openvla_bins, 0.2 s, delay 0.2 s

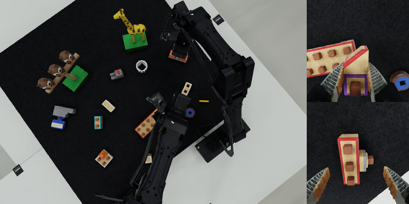R 130 -254 777, -2 9 100, 34 -94 10, 79. L 45 45 724, -12 -13 98, 84 -54 3, 31. Camera 833, 0 -6 -100

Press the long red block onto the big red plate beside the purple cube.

128 128 128 128 128 128 221 125 127 132 128 126 123 27
